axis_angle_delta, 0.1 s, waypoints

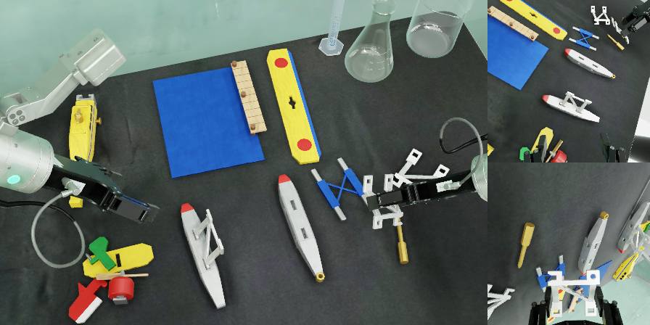R 430 -221 94, 32 59 -74, -19 81 56, 55. L 462 116 196, 7 -57 -82, -84 -48 26, 71. Camera 98 64 821, 51 -12 -85, -23 -97 0

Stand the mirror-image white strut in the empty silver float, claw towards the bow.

right position: 0.2 1.3 1.4; rotation: 0.77 -0.21 -0.60 11.8; gripper: 1.5
left position: 0.4 -3.7 2.9; rotation: -0.64 0.36 0.68 11.6
